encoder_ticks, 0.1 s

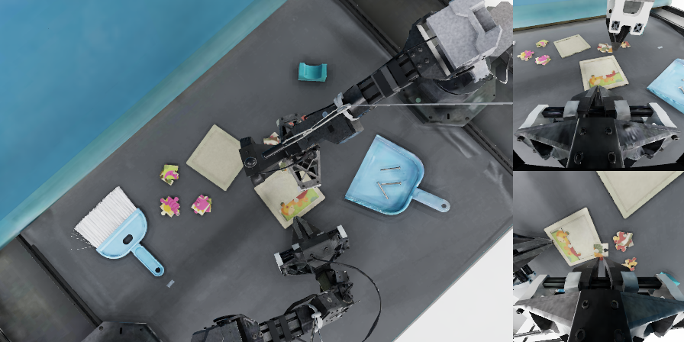R joints -13 16 23 2 48 11, 87 -96 42, 1 5 -100, 90 -43 -2, 7. L joints -24 44 2 67 73 -134, -11 -14 16, 84 -28 -47, -32 -95 0, 0. Camera -37 123 1396, 12 -10 -99, -67 -74 0
1897,2226,2313,2067,2598,2168,7,1780,2553,2067,2810,2880,522,0

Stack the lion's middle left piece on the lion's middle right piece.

1856,2194,2382,2067,2579,2221,0,1784,2556,2064,2799,2880,525,0
